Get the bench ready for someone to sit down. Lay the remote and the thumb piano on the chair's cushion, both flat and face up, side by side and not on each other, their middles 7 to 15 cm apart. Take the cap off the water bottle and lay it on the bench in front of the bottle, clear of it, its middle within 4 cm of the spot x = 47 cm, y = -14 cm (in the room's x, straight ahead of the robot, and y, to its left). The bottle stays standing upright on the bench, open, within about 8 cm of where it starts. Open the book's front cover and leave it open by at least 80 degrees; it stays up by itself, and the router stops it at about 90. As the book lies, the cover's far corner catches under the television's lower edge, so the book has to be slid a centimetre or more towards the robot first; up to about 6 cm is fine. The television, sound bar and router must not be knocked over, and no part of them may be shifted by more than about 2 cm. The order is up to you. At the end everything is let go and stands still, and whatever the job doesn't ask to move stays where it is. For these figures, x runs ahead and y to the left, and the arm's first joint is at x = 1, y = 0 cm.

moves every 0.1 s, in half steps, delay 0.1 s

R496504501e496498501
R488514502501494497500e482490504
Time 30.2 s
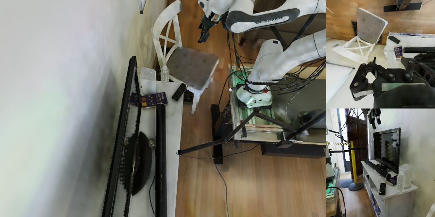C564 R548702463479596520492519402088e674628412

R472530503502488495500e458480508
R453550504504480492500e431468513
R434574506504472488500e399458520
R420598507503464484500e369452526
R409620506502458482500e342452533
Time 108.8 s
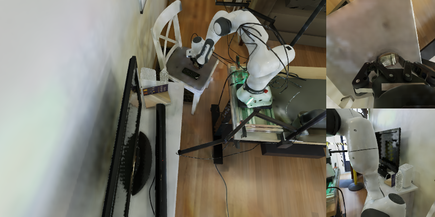C564 R575863540515599506568494427072e598701490

R497522503
R499522503
R498522501
R498518501
R498512501
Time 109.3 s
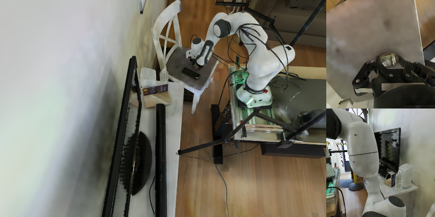C564 R575866541515599506569495427072e598704490

R498508501498500501516
R498504501498500501516
R498504501498500501516
R497504499498500501510
R497504497
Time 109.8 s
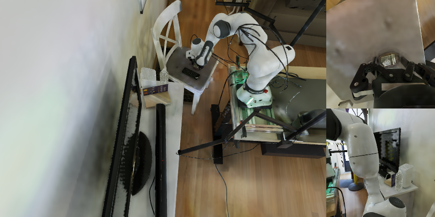C564 R575867541515599507569495427087e598705490

R499504496
R499504496
hold
hold
hold
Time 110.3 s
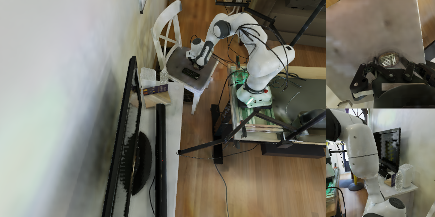C564 R575868541514599506569494428088e599706490

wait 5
R500486500
R500474500
R500446500
R499420498
R502386495
R506360487
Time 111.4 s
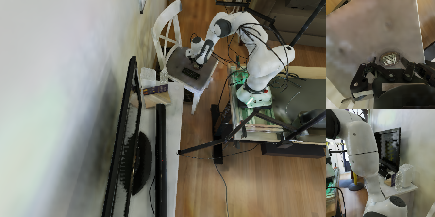C564 R574864543514599507569495427088e599702491

R511348482
R513344476
R516368473
R517392471
R517424471
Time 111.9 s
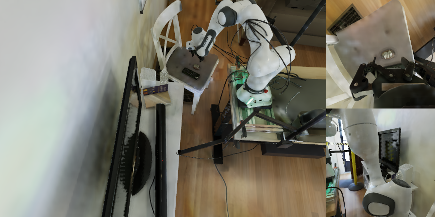C564 R572842545514599507568496427088e600684490

R515448471
R515466476
R512476479
R511482483
R508482487
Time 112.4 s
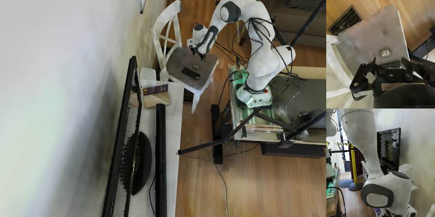C564 R574836542514599506569495427088e601677488

R509482489
R507482489
R507482491
R504486494
R503490497
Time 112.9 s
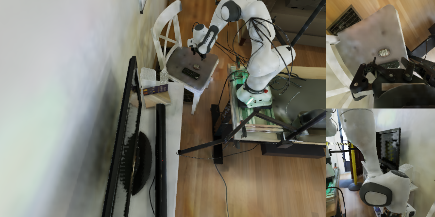C564 R574835541514599505568494427088e602675488

hold
hold
R499504503
R499506503
R497504503
R497504503
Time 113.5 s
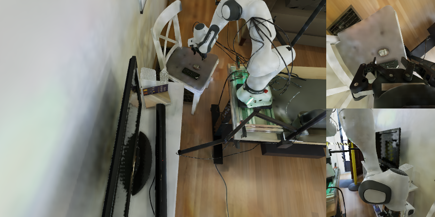C564 R575833541515599505569494427088e602673487

R497504503
R497504503
R497504503
R497504503
R497504503
R497504503
R497504503
R499504503
R499504503
R499506503
R499504503
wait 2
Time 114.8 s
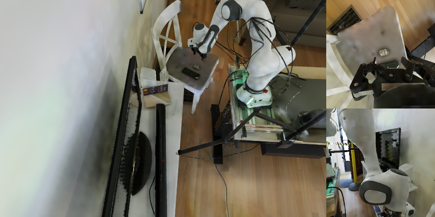C564 R575834541515599506569494428088e602674488

hold
hold
hold
hold
hold
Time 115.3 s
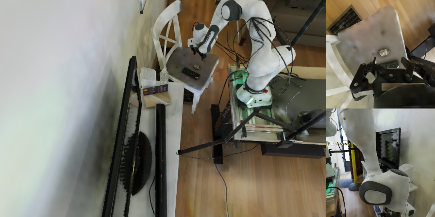C564 R575834541514599506569494428088e602674488

done
